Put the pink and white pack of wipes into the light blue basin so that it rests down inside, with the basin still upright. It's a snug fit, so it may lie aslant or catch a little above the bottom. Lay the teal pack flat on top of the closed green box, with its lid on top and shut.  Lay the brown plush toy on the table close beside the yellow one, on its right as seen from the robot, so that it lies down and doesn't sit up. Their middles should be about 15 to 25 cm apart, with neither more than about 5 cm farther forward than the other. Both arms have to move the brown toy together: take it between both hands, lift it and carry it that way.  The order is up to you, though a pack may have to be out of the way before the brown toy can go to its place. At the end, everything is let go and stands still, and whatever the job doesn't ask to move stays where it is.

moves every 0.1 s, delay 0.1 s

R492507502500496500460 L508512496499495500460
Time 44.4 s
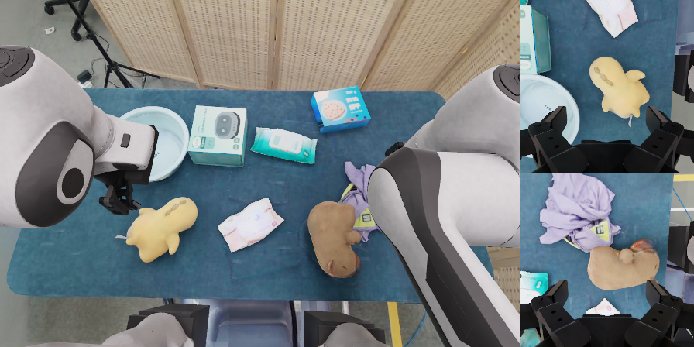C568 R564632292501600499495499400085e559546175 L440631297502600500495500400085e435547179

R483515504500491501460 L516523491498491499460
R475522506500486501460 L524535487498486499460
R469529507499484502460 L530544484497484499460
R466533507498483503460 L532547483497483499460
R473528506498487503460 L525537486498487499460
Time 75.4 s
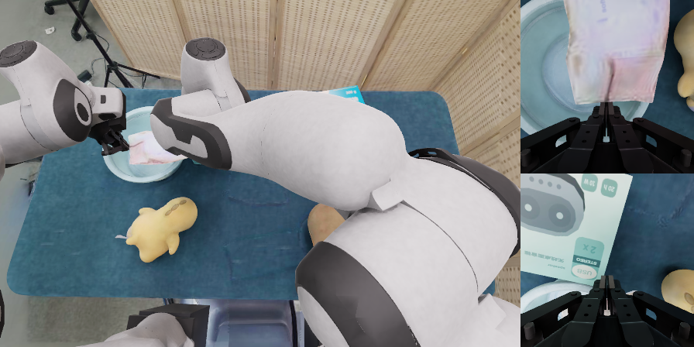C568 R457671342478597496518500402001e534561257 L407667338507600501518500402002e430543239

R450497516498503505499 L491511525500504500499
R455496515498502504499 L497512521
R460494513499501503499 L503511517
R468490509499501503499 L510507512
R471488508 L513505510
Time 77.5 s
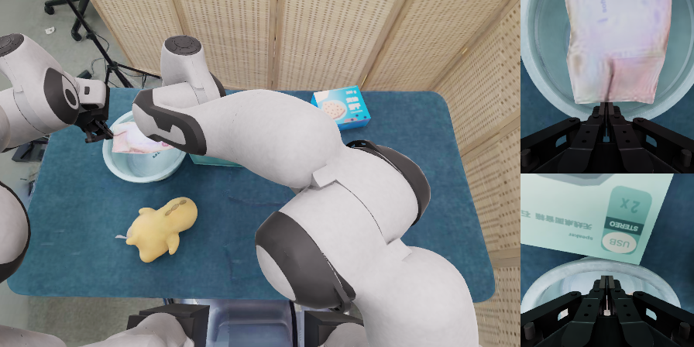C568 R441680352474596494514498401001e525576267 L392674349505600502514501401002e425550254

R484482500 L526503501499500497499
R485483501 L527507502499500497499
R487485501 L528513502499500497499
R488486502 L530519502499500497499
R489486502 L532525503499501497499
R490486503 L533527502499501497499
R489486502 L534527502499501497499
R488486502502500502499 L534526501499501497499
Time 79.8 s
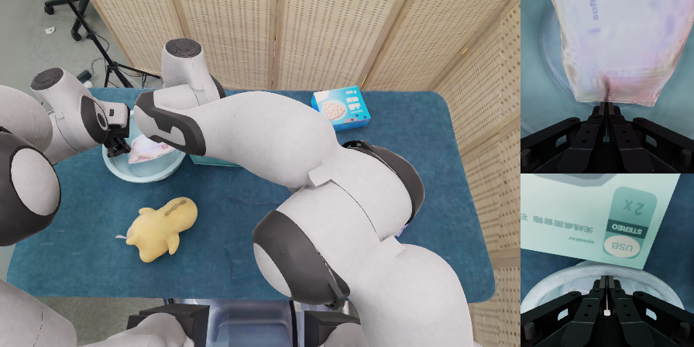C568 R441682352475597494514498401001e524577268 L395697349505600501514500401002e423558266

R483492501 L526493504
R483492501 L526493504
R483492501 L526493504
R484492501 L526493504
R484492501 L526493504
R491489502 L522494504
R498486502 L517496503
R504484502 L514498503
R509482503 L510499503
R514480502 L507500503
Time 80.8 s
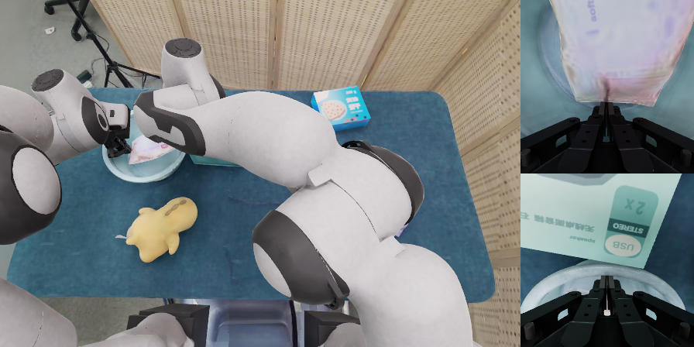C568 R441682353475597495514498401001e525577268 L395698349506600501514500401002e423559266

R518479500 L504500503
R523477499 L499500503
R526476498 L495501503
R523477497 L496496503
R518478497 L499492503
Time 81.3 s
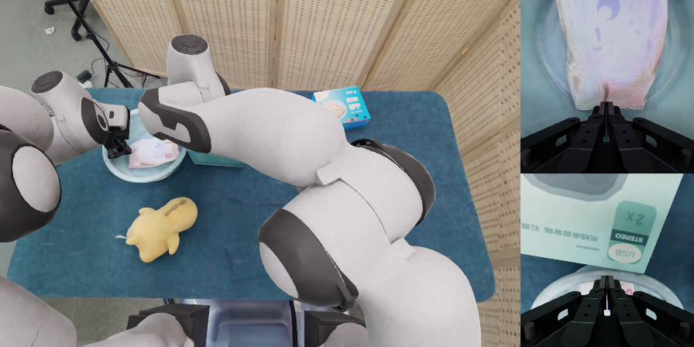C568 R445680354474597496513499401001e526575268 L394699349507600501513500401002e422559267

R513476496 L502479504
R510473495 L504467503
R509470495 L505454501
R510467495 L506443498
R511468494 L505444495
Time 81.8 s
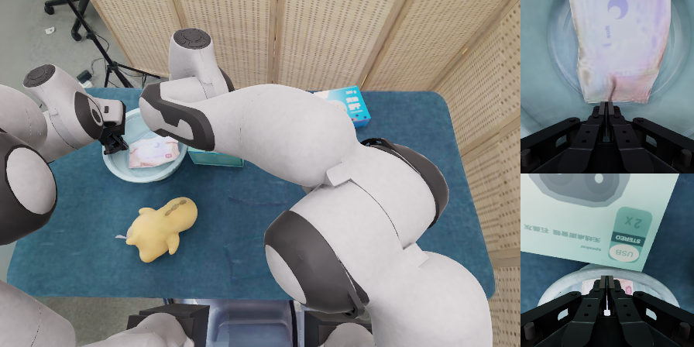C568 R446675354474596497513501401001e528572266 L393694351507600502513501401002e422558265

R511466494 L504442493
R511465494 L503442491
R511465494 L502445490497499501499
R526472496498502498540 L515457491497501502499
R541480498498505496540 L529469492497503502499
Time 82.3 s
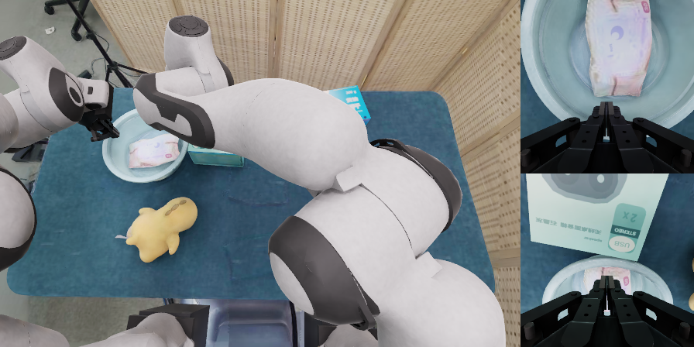C568 R446668354474596497513501401001e529569264 L394676352509600503512502401002e424551257

R548487499498507495540 L535481493497504502499
R557492499498508494540 L544487493497506503499
R560493498499509492540 L548489491497506503499
R560492497499510492540 L548488489497506503499
R562491497500510491536 L549485488498507503499
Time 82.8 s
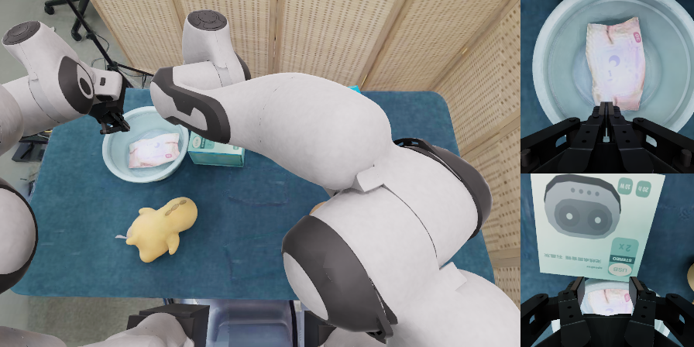C568 R459668356478597497506499400055e533566263 L406671354509600502504502400002e427549254

R563491497500510491524 L548483488498507503499
R563491498501510490512 L546483487498507503499
R564493498501510490500 L546483487498507503499
R564494499501510489500 L546484487498507504499
R562494499501510490500 L544485487498506504499
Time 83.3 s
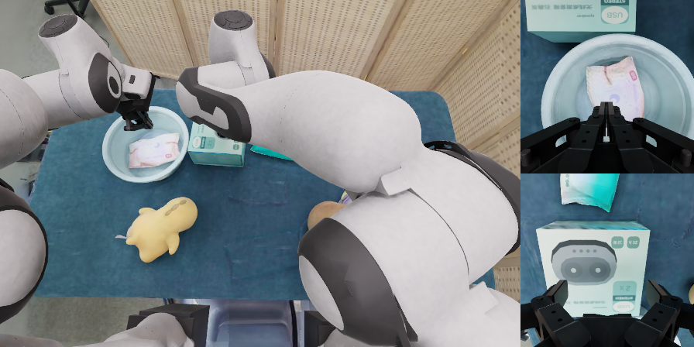C568 R477669357485599498493497400085e536562260 L423668355510600501493502400002e431548252

R562496499501510489500 L545485487498506504499
R562498499501511489500 L545485487498507504499
R561498498501511489500 L543485487498507504499
R560501498501508491500 L543485488498507504499
R559503498501505494500 L542484489498506504499
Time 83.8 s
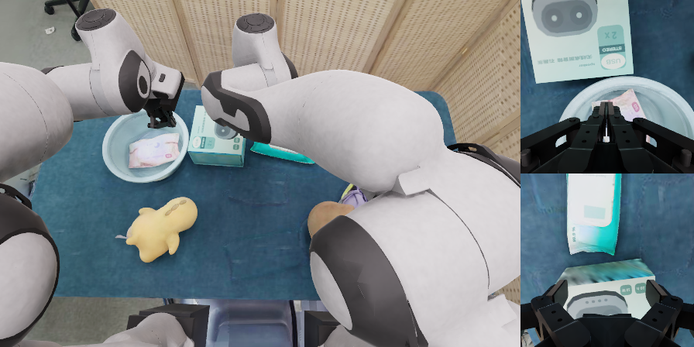C568 R495673358495600498480497402085e539560259 L440666355509600500482502402002e435547250

R556504498501503495500 L539484490498506504499
R545500497502502496500 L528486490498504504499
R539500497502500497500 L515487491499502504499
R533499496502498497500 L504489491499500504499
R531498496501497497500 L498490491499498504499
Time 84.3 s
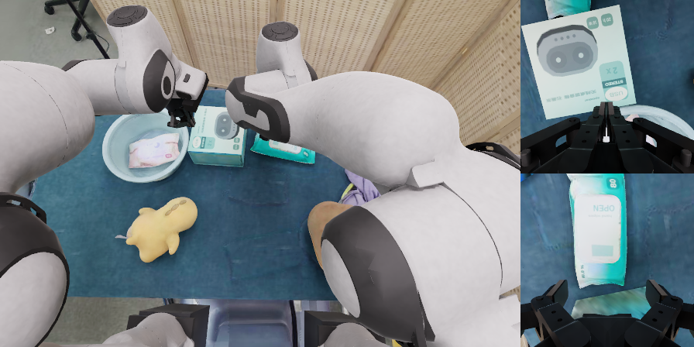C568 R508678359498600498473498404085e542559260 L453664354509600500474502403002e438547249

R530498496501497497500 L497490491498498504499
R528497497501497498500 L497490491498498504499
R526496497502497498500 L499491492499499503499
R524496497502497498500 L500493495
R523496497501497498500 L501497496
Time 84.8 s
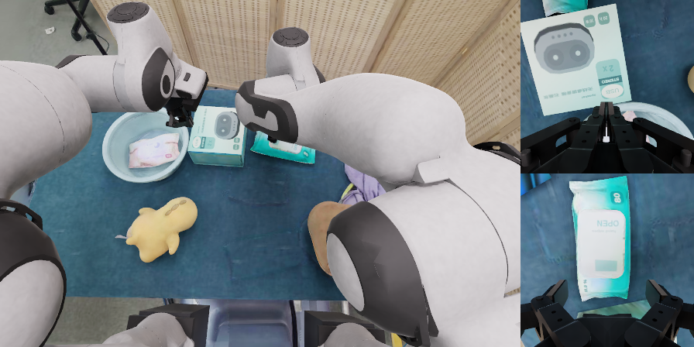C568 R514681359498600499474498404085e544559260 L452662353506600499475500403002e438546248

R522496497501497498500 L501501496
R521495497501497498500 L500504497
R519494498501497498500 L499504498
R516493497501498498500 L499503499
R514492497501498498500
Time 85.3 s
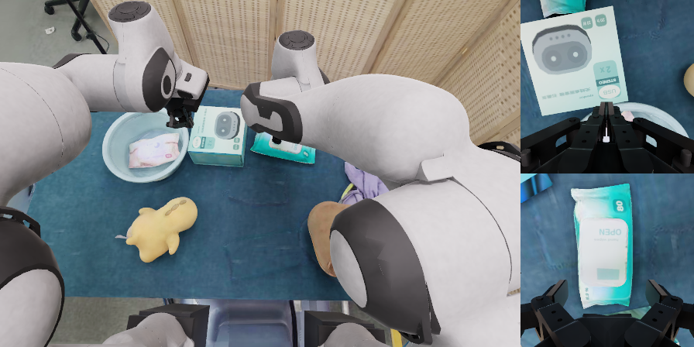C568 R516682359498600499474498403085e544559260 L452662352506600498475500403002e438545247

R513492497501498498500
R513492497501498498500 L501500502
R513492497501498498500 L501500502
R510492497 L501500502
R505494497
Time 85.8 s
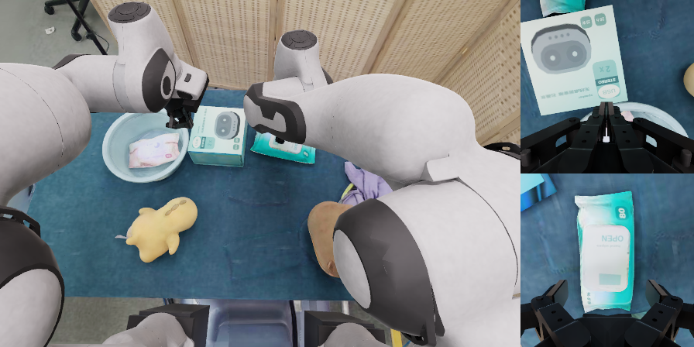C568 R519681359500600499475499403085e545559260 L452662352506600498475500403002e438545247

R501497497
R498500498
R497502499
R497503501
R498502502
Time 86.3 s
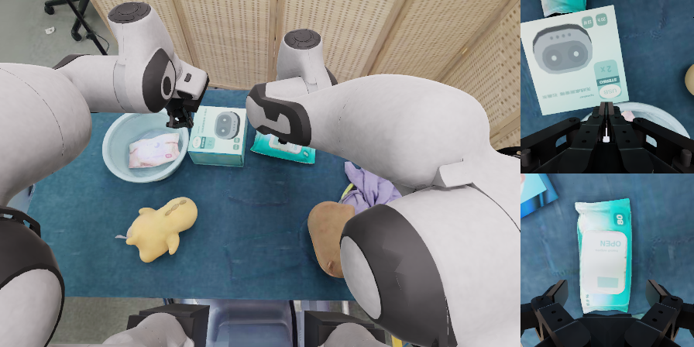C568 R520679357500600499476499403085e546557258 L452662352506600499475500403002e438545247

R499502503
R500502503
R500502503
R500502503
R500502502
R500502502
R500502502
R499501502
R499500502
R499499502
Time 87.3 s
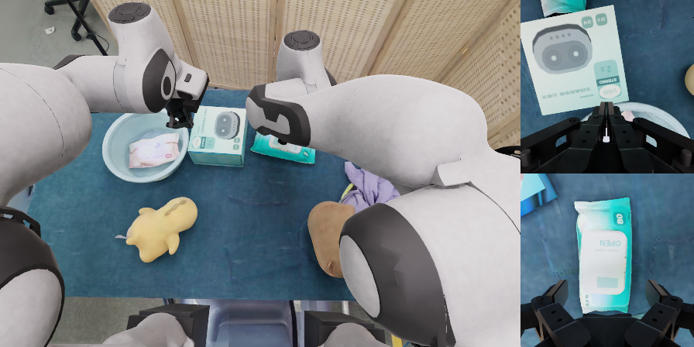C568 R520680357500600499476499403085e546557259 L452662352506600499475500403002e438545247

R499499502
hold
hold
hold
hold
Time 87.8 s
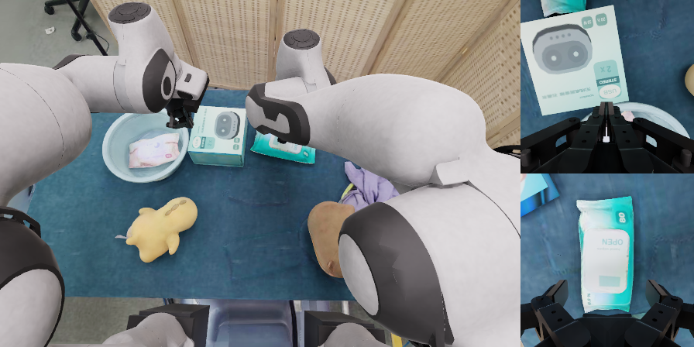C568 R520680358500600500476500403085e546558259 L452662352506600499475500403002e438545247

hold
R500514499
R500527499
R500541499
R500550501
R499542501
R499538501
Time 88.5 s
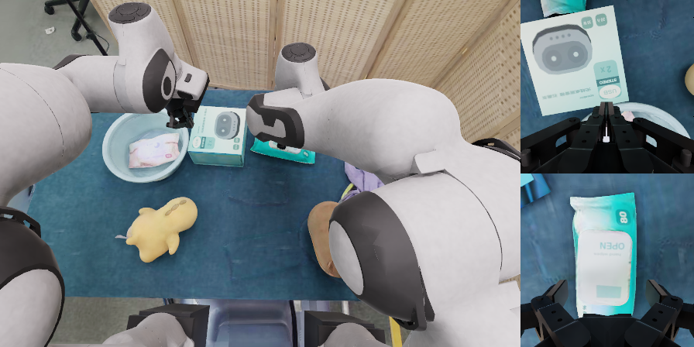C568 R520691357501600499476499403085e544562263 L452662352506600499475500403002e438545247

R499532502501499501500
R498524503
R499518503
R499515503
R499513503
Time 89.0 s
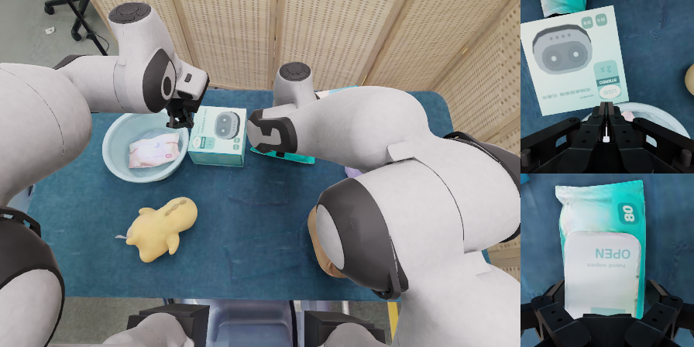C568 R520702357501600498476499403085e543567268 L452662352506600499475500403002e438545247

R499513503
R499514502
R502517501
R504519501
R513519499
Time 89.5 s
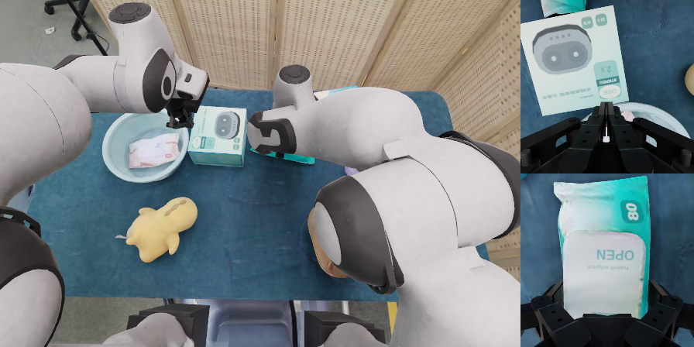C568 R520704358501600499476499403085e543569269 L452662352506600499475500403002e438545247

R522518497
R532516495
R538515492
R539513489
R532512487
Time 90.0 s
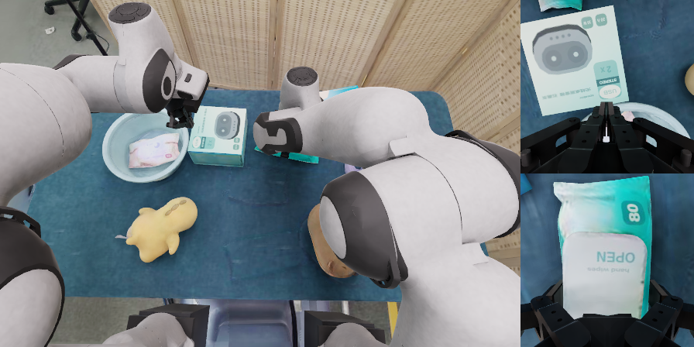C568 R525706359500600500476500403085e545569270 L452662352506600499475500403002e438545247

R528512484
R525511482
R524511481
R524511480
R524511480
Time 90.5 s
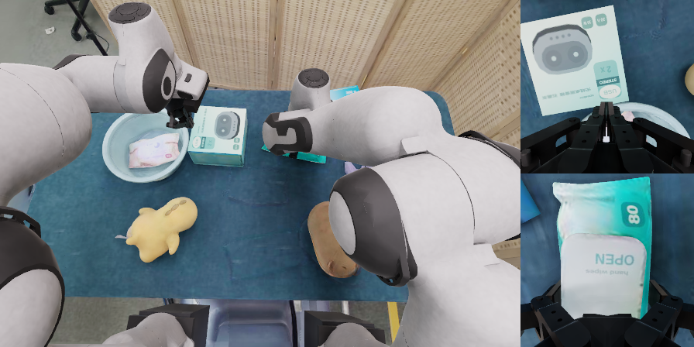C568 R530706358500600501476501403085e547568270 L452662352506600499475500403002e438545247

R524510479
R523510479
R521510479
R518510480
R516510481
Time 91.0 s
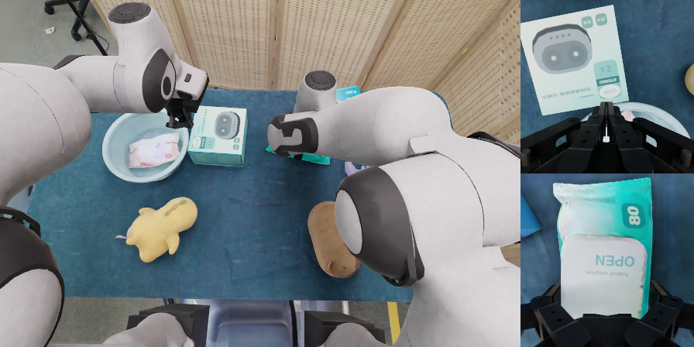C568 R534706357500600502476501403085e549567270 L452662352506600499475500403002e438545247

R514510482
R513510482
R513510482
R513510482
R513510482
R513510482
R508507488
R504504495
R501496498
R499487500
R499474500
R500461501
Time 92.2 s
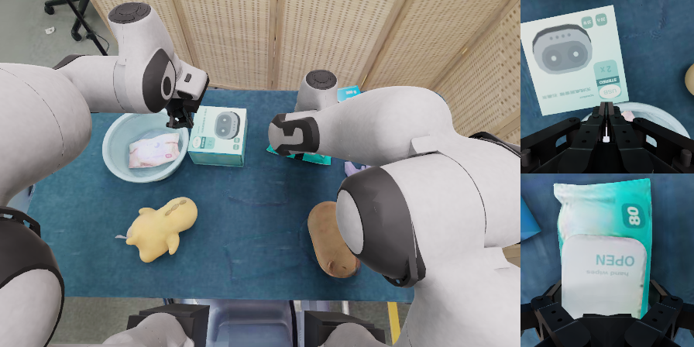C568 R534706357500600500476500403085e549567269 L452662352506600499475500403002e438545247

R500463500
R501469498
R502481494
R502491492
R502497492
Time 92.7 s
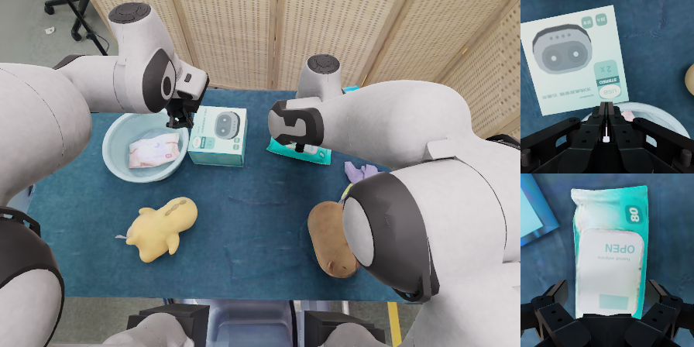C568 R534697359500600500476500403085e550564266 L452662352506600499475500403002e438545247

R502500493
R501499495
R500498498
R499497500
R499498501
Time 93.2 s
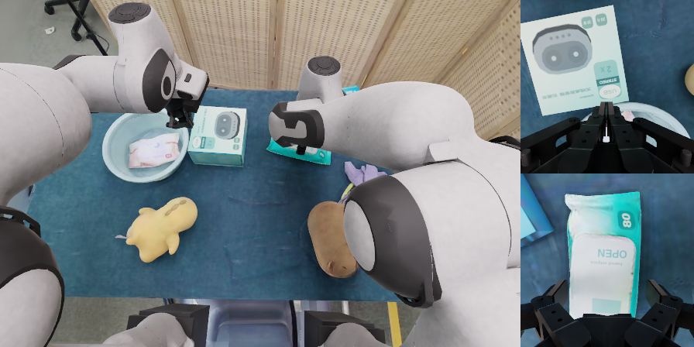C568 R534697357501600499477499403085e549563265 L452662352506600499475500403002e438545247

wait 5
R499501501
R499501501
R499501501
hold
hold
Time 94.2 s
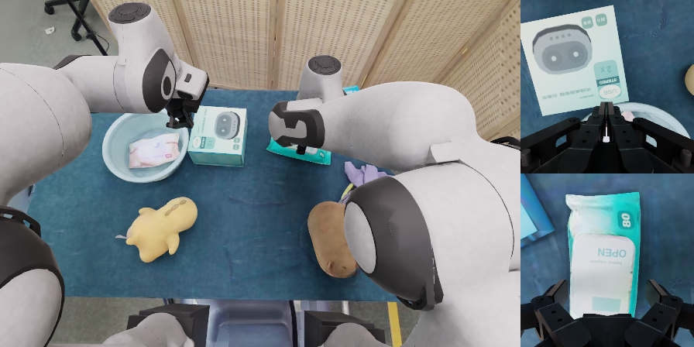C568 R534696357500600499477499403085e549562265 L452662352506600499475500403002e438545247

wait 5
R500489500 L511500504
R500478500 L523500508
R502464500 L536500512500500501499
R505452498 L546500516
R508449496 L547500516500499503499
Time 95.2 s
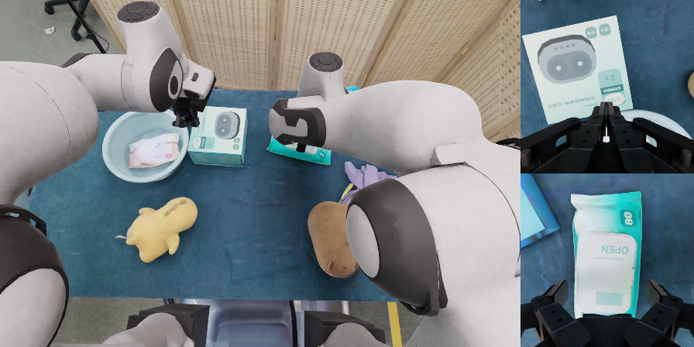C568 R534692358500600501477501403085e550561263 L458662353507600499473501404002e439546248

R520456492498501500460 L547502517500499504499
R531466488498501501460 L545503517499499504499
R538476485498501501460 L540504516499499505499
R544486483498501502460 L539506516499499505499
R547492481498502502460 L539509516499499506499
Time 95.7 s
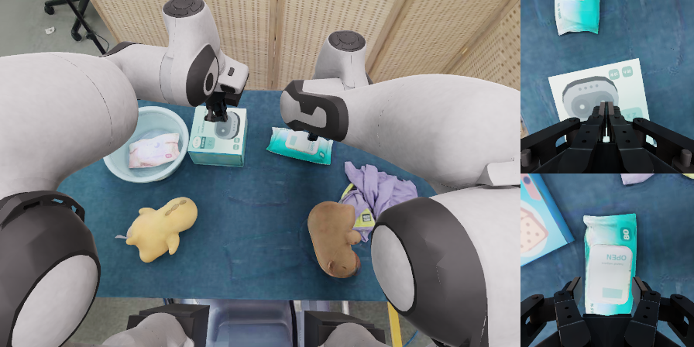C568 R543679357499600501476501403045e554554256 L478663358508600500472502404002e444550255

R544495482499502502460 L537510515499499506499
R544495483499501502464 L537514515499499506499
R542495484500501502479 L536517515499498505499
R539495486501501502494 L533518515499498505499
R528494489 L523514512499498505499
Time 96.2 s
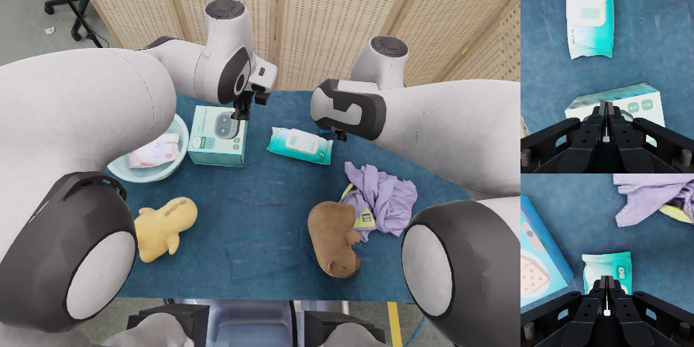C568 R559679353496600500475499403001e558552253 L492667362507600500472501404002e448555261

R515494491 L518513511500498505499
R504494494 L513511509500499505499
R498495495 L511510508500499505499
R497496496 L510509507500499505499
R498496496 L509507507501498505499
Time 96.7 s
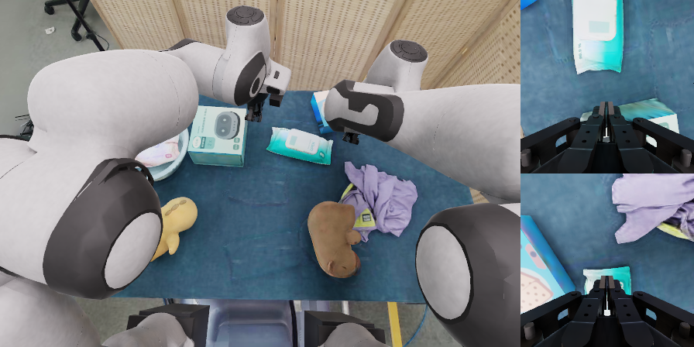C568 R564678351496600501474500403001e560551252 L500673364507600498472500404002e451560267

R497496497 L508506506501498505499
R498496497 L507505506501498505499
R498496498 L507505506501499505499
R500498498 L507505506501499505499
L506504506501499505499
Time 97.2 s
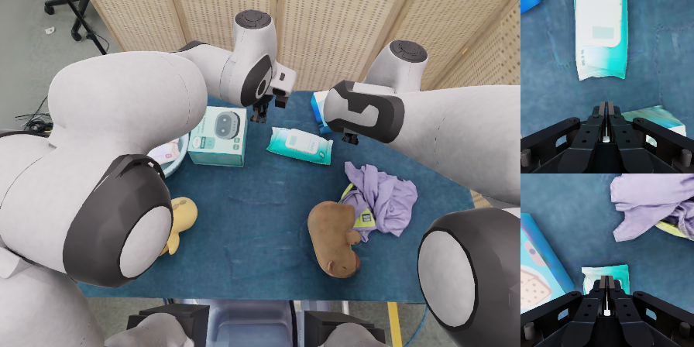C568 R564677350495600501474500403001e560550251 L503676365507600498472500404002e453562269

L504502505501498505499
L501500504501498505499
L499499503502498505499
L499498503502499505499
L499498502502499505499
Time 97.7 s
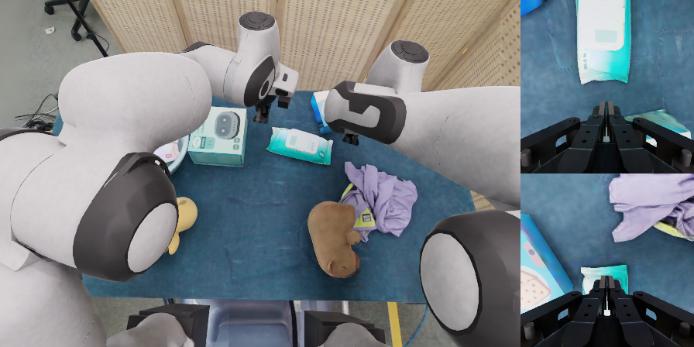C568 R564677350495600501474500403001e561550250 L504677366506600498472500404002e453563270

L500498502501499504499
L499498501500499503499
L498499501
L497500501
L497501500
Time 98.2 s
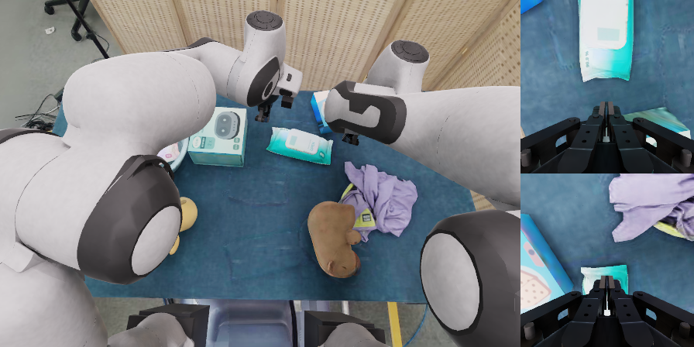C568 R564677350495600501474500403001e561550250 L505676366503600499473500404002e454563270

L498501500
hold
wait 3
R501513501 L501512500
R502526501 L501525501
R503539502500501500499 L502539503500501500499
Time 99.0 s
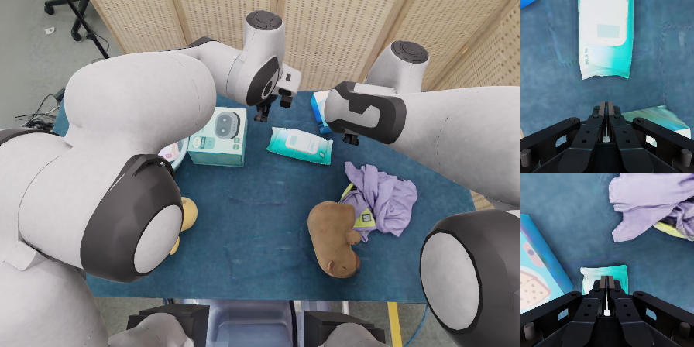C568 R564678350495600501474500403001e561551251 L504678366502600499473499404002e455564271

R503549502 L502548505
R502550502 L503549506
R501546502 L502545507
R500536502 L502535507
R500527503 L502526507
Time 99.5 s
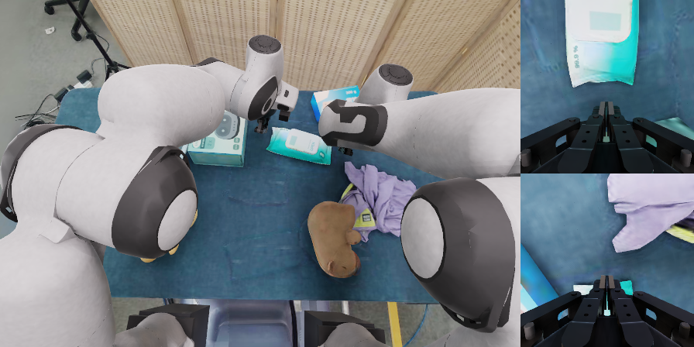C568 R565694349496600500472499404001e561556259 L504694366501600497472497404002e457571276

R499519505 L502518506
R499516506 L501514505503500499499
R499513506 L501512505503500499499
R499513506 L501511504
R499512506 L501511504
